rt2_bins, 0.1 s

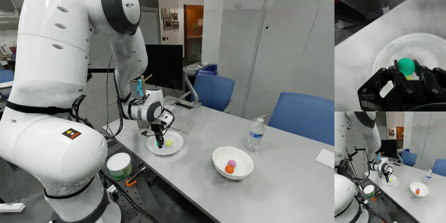R 372 267 44, -1 1 -100, 24 97 1, 39. Camera 92 -326 625, 44 75 -49, 84 -54 -6

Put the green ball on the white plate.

0 128 128 127 128 128 128 197
